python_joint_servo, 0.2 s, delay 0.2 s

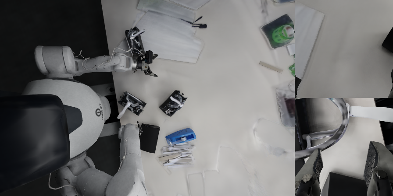R joints 45 -88 -67 -132 -147 -11 -31, 185 -191 129, -15 -23 -96, -94 35 6, 56. L joints 103 -80 -89 -123 77 -3 -25, 453 231 221, 95 -17 -26, -16 -99 3, 120. Camera 341 14 1036, 1 3 -100, 99 -16 1
right.servo_j([0.794, -1.530, -1.165, -2.306, -2.558, -0.199, -0.547])
right.gripper.move(0.056)
left.servo_j([1.804, -1.390, -1.558, -2.143, 1.346, -0.051, -0.443])
left.gripper.move(0.120)

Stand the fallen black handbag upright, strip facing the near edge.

right.servo_j([0.766, -1.535, -1.182, -2.299, -2.571, -0.211, -0.529])
right.gripper.move(0.055)
